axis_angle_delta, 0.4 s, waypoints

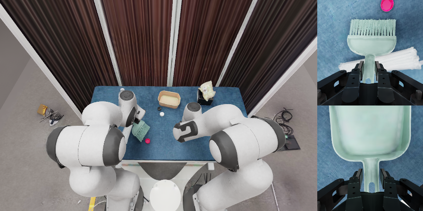R 363 -115 68, -2 0 -100, -65 -76 2, 33. L 408 238 124, 9 5 -100, -91 41 -6, 21. Camera -127 34 1165, 54 3 -84, 6 -100 0

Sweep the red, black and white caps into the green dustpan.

right position: 0.9 0.0 0.8; rotation: 0.01 -0.01 1.00 56.3; gripper: 0.0
left position: -0.4 0.0 0.3; rotation: -0.30 -0.95 0.09 0.2; gripper: 0.0
